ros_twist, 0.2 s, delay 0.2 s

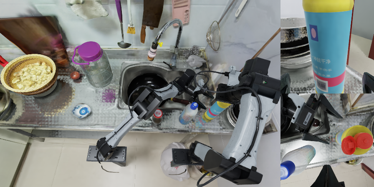R 214 -300 285, 38 -5 -92, -18 -98 -3, 0. L 276 -323 108, -62 -78 -6, -78 62 -2, 84. Camera -99 35 845, 49 3 -87, 4 -100 -1

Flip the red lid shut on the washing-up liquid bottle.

right_twist: {linear: {x: 0.000, y: 0.000, z: 0.000}, angular: {x: 0.00, y: 0.00, z: 0.00}}
right_gripper: {position: 0.000}
left_twist: {linear: {x: -0.033, y: -0.031, z: -0.010}, angular: {x: 0.00, y: 0.00, z: 0.01}}
left_gripper: {position: 0.084}
